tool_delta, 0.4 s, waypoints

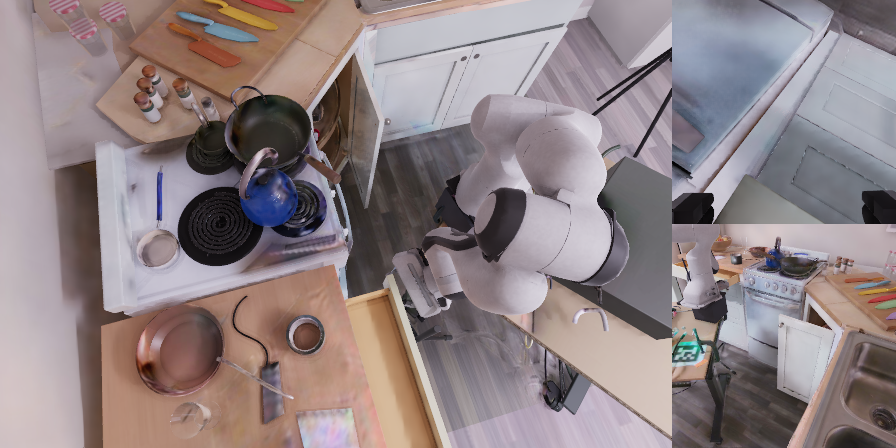R 181 1151 255, -78 62 -11, 46 45 -77, 78. Camera 1027, 0 93 37, 100 0 0

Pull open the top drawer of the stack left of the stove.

R497512492491500502500
